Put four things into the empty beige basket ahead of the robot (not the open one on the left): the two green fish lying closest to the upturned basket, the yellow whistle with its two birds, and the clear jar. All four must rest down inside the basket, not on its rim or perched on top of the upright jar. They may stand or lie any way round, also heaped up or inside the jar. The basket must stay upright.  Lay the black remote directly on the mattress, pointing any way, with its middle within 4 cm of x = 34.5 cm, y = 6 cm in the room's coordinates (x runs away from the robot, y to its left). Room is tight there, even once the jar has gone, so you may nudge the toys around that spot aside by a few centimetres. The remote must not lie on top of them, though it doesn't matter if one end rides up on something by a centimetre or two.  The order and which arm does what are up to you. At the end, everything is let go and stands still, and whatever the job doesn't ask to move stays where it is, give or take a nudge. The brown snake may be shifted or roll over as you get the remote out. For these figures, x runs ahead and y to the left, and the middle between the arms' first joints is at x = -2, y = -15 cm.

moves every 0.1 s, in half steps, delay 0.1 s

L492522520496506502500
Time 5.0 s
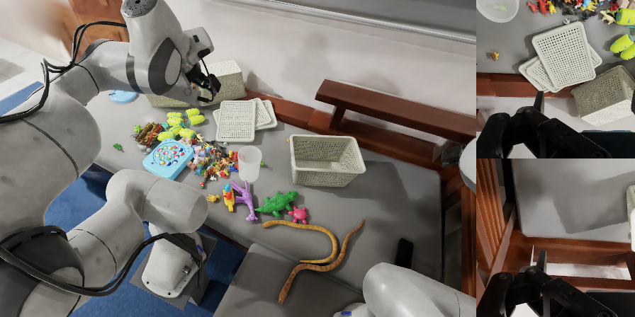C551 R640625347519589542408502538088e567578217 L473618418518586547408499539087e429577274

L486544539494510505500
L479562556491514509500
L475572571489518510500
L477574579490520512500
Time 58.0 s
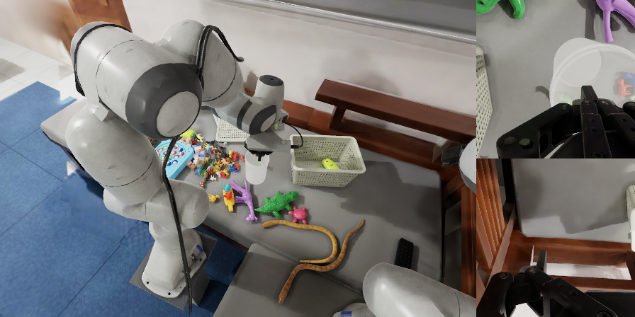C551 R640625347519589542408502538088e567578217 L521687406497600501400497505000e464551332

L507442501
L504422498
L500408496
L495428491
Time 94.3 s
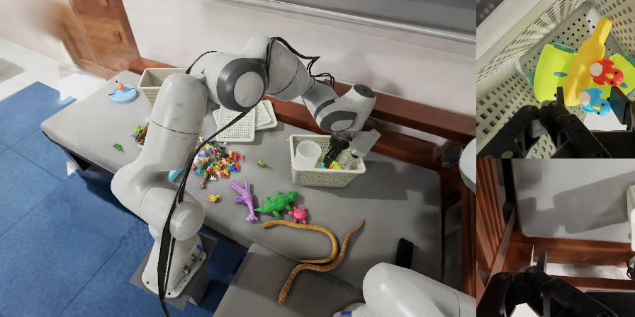C551 R640625347519589542408502538088e567578217 L593699410499600501433500426051e494579375

L504506498
L504504498
L504504498
L503504496
L503504496
L503504496
L503504496
L503504496
L503504496
hold
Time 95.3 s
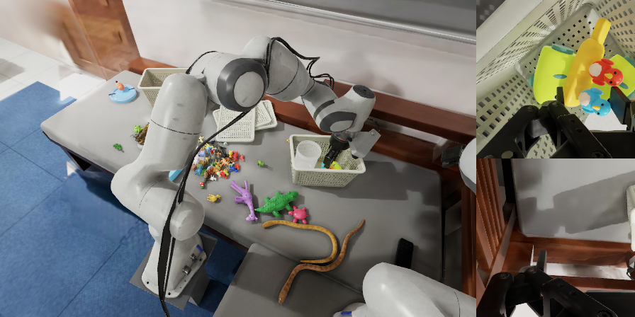C551 R640625347519589542408502538088e567578217 L593699410500600501432500426051e494579375

hold
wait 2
L500470500
L500440500
L500436500
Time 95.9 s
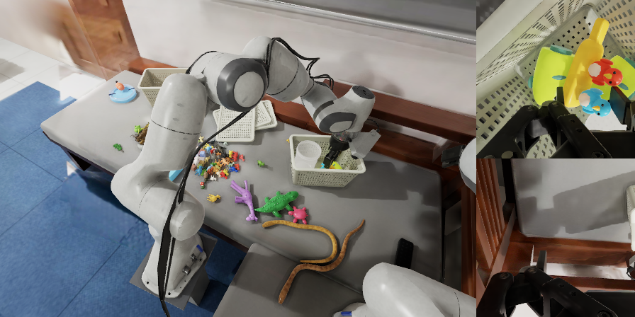C551 R640625347519589542408502538088e567578217 L594699410501600500432501426051e493578374

L495414503
L487402500
L482390496
L480406496496500506500
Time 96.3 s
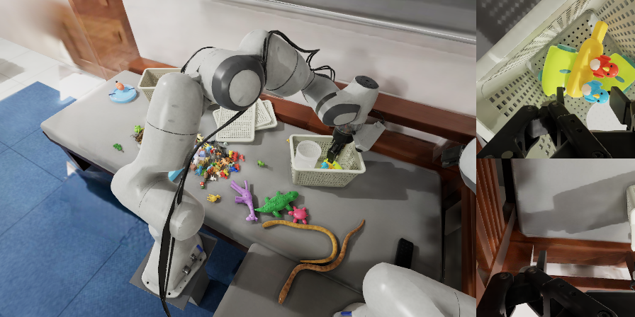C551 R640625347519589542408502538088e567578217 L595688411503600501432503426051e491574371

L474404497496500506500
L469404500496502506500
L465398502496502504500
L469414500496502504500
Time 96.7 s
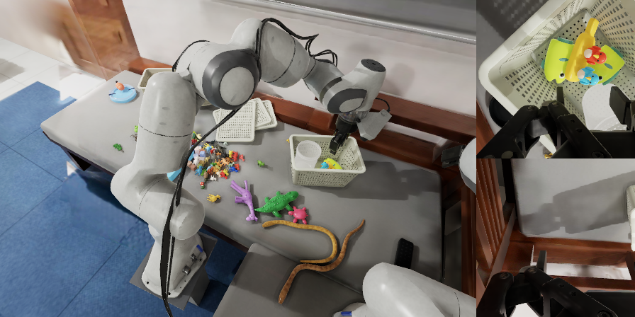C551 R640625347519589542408502538088e567578217 L593675411502600501432502426051e488569367

L456414502496506506500
L446416505496508506500
L438410506496510506500
L446430505497508504500
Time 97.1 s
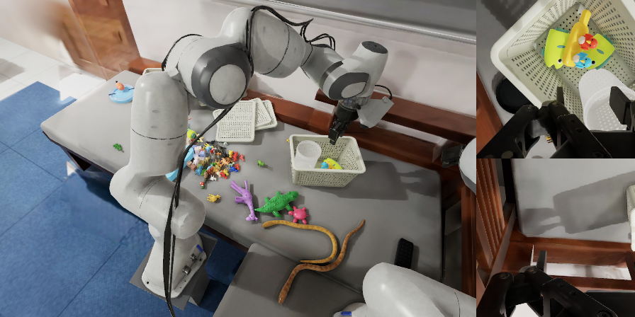C551 R640625347519589542408502538088e567578217 L589664414502600501430502428051e484565363

L434440506497510504500
L419452507496512506500
L422466501496510506500
L411474507496510506500
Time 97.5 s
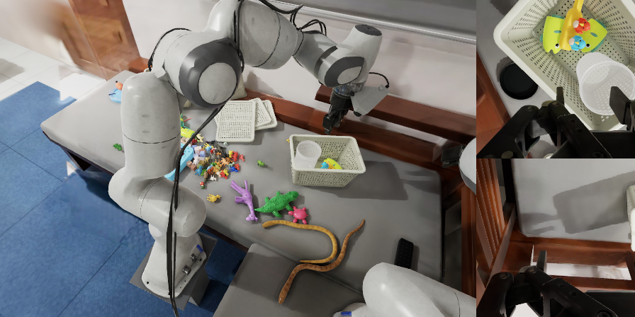C551 R640625347519589542408502538088e567578217 L582656418502600501427503432051e479561360

L403480508496510506500
L394484511498512505500
L387484516498512505500
L386484517500512504500
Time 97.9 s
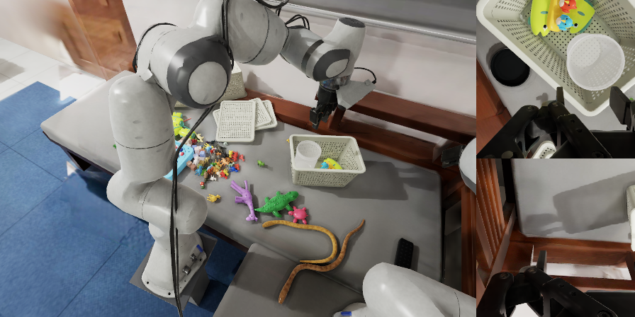C551 R640625347519589542408502538088e567578217 L570655421501600500424501435051e474558355

L388484518499512503500
L390486517501512502500
L393488518501512502500
L395488519501512502500
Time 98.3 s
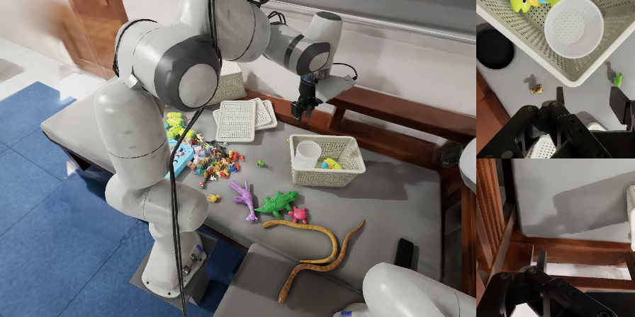C551 R640625347519589542408502538088e567578217 L555653426500600500420500440051e469555350

L395490519500512500500
L398490520500514500500
L400490519500514500500
L400490519502514499500
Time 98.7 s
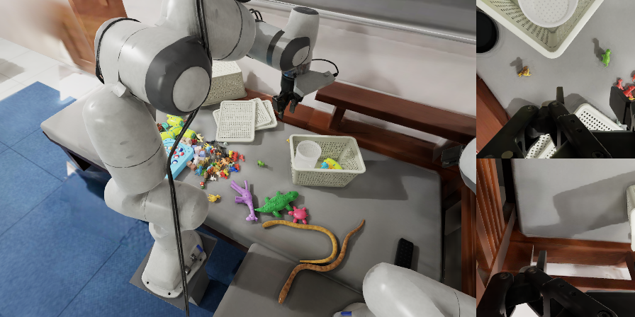C551 R640625347519589542408502538088e567578217 L541652432500600500417500445051e465553345

L402490518502512499500
L402490518500512500500
L403490517500512500500
L403492517500514500500
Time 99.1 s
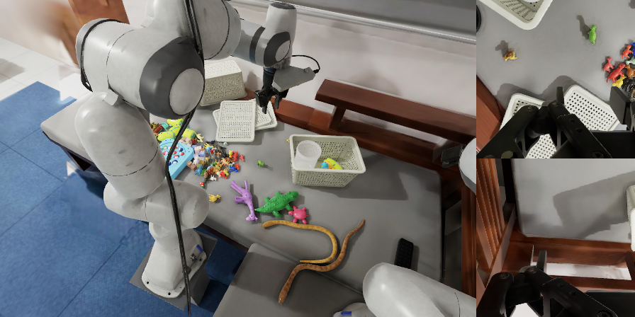C551 R640625347519589542408502538088e567578217 L526651437500600500414500449051e462552341

L405492516500514500500
R500514496495502503500 L405492516500514500500
R499528489489502505500 L408492517500514500500
R500554478479504511500 L408492517498512501500
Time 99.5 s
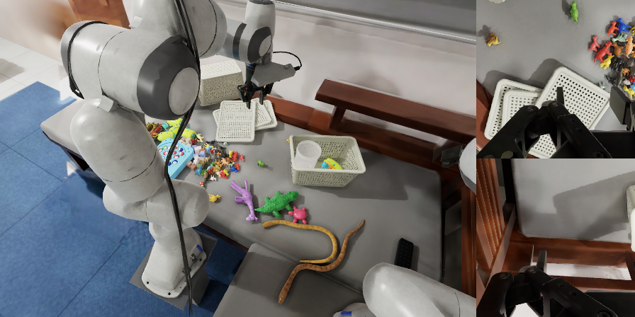C551 R640626347518589541408501538088e567577217 L512650442500600501411500455051e460551339

R501576470470506515500 L409492519497512499500
R505590466464508518500 L409492519497514499500
R509596464461510520500 L408492517497514499500
R511598463461510520495 L410492516497514499500
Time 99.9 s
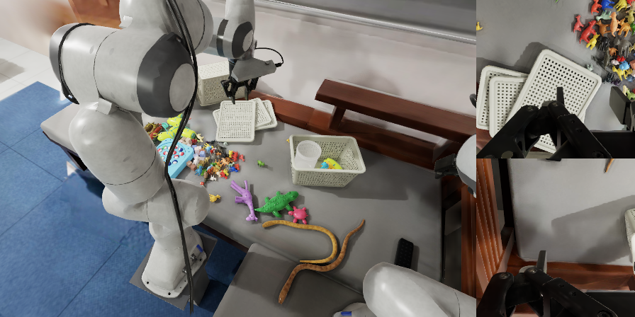C551 R638637342511596527408499540088e569573222 L498649448500600501408501460051e458551338

R511596463458510519495 L411492514496514502500
R511594463458510519495 L411492514496514502500
R512592462458510519500 L412490515496514502500
R513590464458510519500 L408490517496514502500
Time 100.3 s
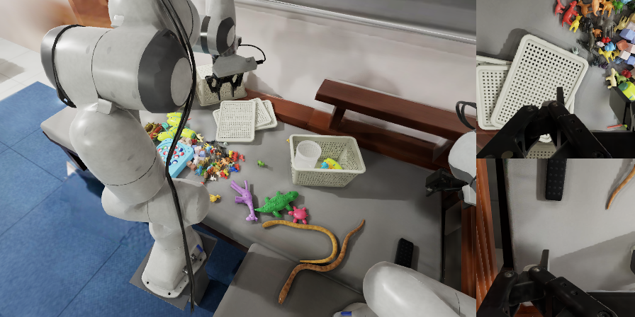C551 R638651337502600508410498543082e573565232 L485648452501600502406502466051e456551338

R515588463458510519500 L407488520496514502500
R515588463457510517500 L408486522496514502500
R516582465459510516500 L415486523495514503500
R516562474468508512500 L437490516495510503500
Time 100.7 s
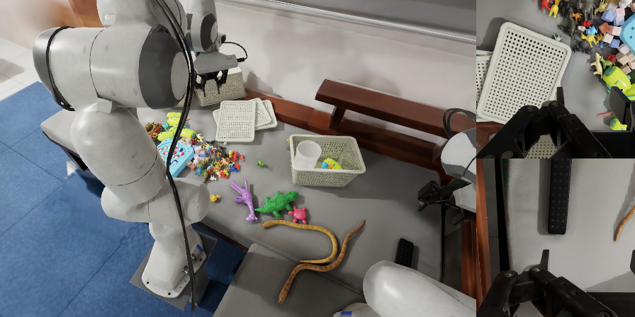C551 R637665332492599490411498546082e579558244 L471647456502600503404503471051e454551339

R515552477472508512494 L447492515493510504500
R514544479476506510494 L455496514493510504500
R513538478477506507500 L459496512491508505500
R512534480479506506500 L461498511491508505500
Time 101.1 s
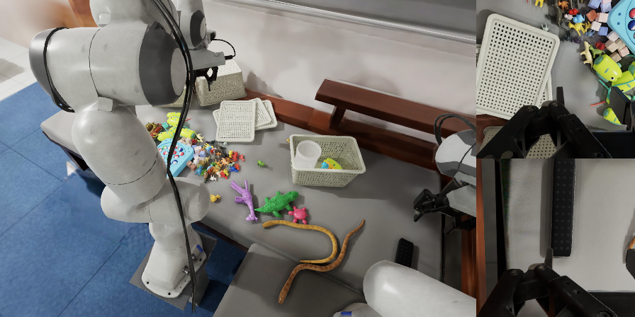C551 R638672329486597479413498549076e586554254 L463646459502600504403503474051e453551340

R512526483482504505500 L466498508491506505500
R512522485484504504500 L471498505491506505500
R512518485486504503500 L475498504491506505500
R512516485487504502500 L476498501491506505500
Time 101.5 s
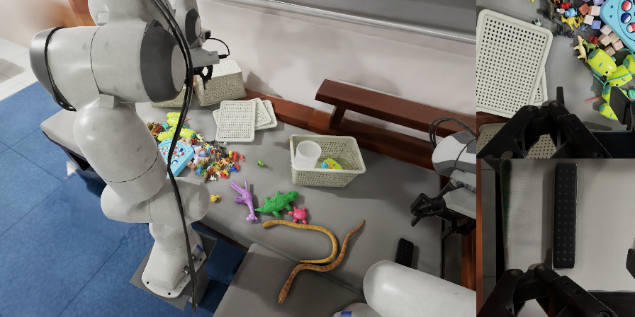C551 R638677327483595473413498550076e589552261 L459646461502600504403503476051e453551342

R511516486487504502500 L476496501491506505500
R511514486487504502500 L476496501490506503500
R512510487489504501500 L480498501490504503500
R511504490493502499500 L486498498490504503500
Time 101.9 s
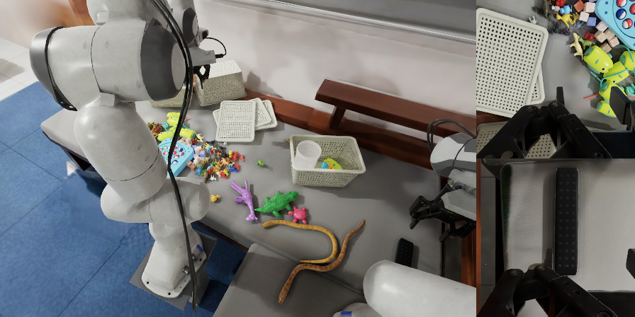C551 R638679326481593470414498550076e591552264 L457645462502600504403502477051e453551342

R512500492495502498500 L492500497490502503500
R512498492 L496500496492502502500
R510496493 L495498494492502502500
R509496491 L496498493493502504500
